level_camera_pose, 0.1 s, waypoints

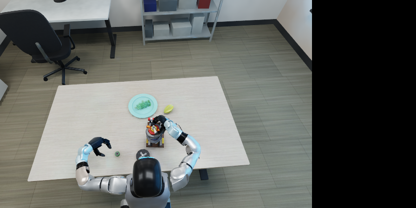R -22 1005 487, -87 34 -37, -31 20 93, 58, tips -57 48 113, -56 117 120, -62 49 36. L -325 1072 370, 50 81 -31, 51 2 86, 46, tips 4 54 125, 5 109 132, 42 42 54. Camera 1215, -1 83 56, 100 1 0
R494751372413534463469520593058t500500500i500500500m500500500 L419768343550581469551502586046t500500500i500500500m500500500

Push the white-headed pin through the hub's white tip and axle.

R494751372414534463468520593046 L419768343549581468551503586051t500502500
